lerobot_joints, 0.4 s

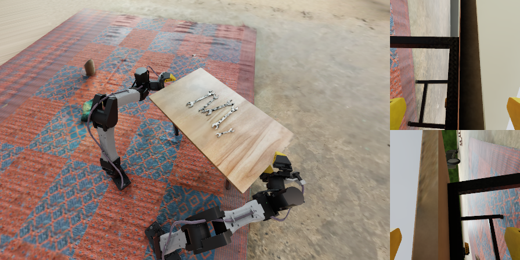R joints -24 124 94 26 -65 89, 567 -306 272, 75 66 -2, -5 3 -100, 94. L joints 28 118 86 28 71 -88, 525 324 278, 73 -68 -3, 4 0 100, 94. Camera 148 -276 909, 36 40 -84, 75 -67 0
{"right_j1.pos": -24.1, "right_j2.pos": 123.8, "right_j3.pos": 93.9, "right_j4.pos": 25.9, "right_j5.pos": -65.0, "right_j6.pos": 89.0, "right_grip.pos": 100, "left_j1.pos": 28.4, "left_j2.pos": 118.2, "left_j3.pos": 86.2, "left_j4.pos": 28.1, "left_j5.pos": 71.2, "left_j6.pos": -88.0, "left_grip.pos": 100}

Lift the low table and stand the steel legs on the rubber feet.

{"right_j1.pos": -24.4, "right_j2.pos": 123.5, "right_j3.pos": 93.8, "right_j4.pos": 26.1, "right_j5.pos": -65.1, "right_j6.pos": 89.0, "right_grip.pos": 100, "left_j1.pos": 28.4, "left_j2.pos": 118.2, "left_j3.pos": 86.2, "left_j4.pos": 28.1, "left_j5.pos": 71.2, "left_j6.pos": -87.9, "left_grip.pos": 100}
